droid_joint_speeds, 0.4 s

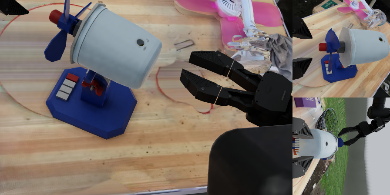R joints 15 -82 17 -140 -56 -11 0, 391 -74 268, 57 81 -13, 82 -58 1, 40. L joints 59 130 55 -75 34 -27 -64, 537 203 285, 15 -50 -85, -72 53 -44, 43. Camera 4 201 850, 48 -26 -84, -16 -96 21

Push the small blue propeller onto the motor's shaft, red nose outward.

[0.00, 0.00, 0.00, 0.00, 0.00, 0.00, 0.00, 0.63, -0.09, -0.07, 0.00, -0.06, 0.02, 0.02, -0.07, 0.59]
